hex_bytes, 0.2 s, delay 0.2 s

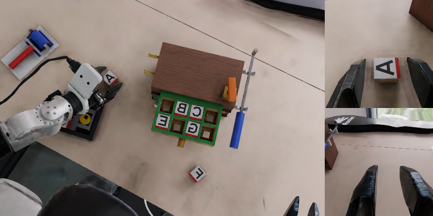R 252 692 -44, 34 20 92, 94 0 -34, 28. L -116 810 228, 61 50 61, 71 0 -70, 48. Camera 832, 0 98 19, 100 0 0

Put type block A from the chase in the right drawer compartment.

800800800800800800A907FD7FD7FA80080080069F
